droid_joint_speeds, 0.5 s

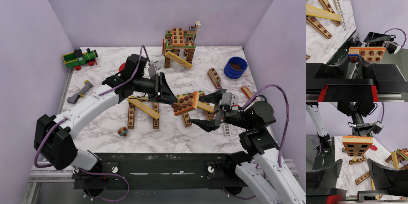R joints 14 32 28 8 -58 -6, 175 -114 273, 31 95 2, 94 -31 15, 85. L joints -37 86 72 -20 47 -51, 227 -32 259, 3 -92 -38, -20 -38 90, 31. Camera -107 49 848, 48 -1 -88, -1 -100 0

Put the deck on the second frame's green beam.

[0.01, 0.00, 0.00, 0.00, 0.01, 0.00, 0.00, 0.00, 0.01, 0.01, -0.02, 0.00, 0.01, 1.00]
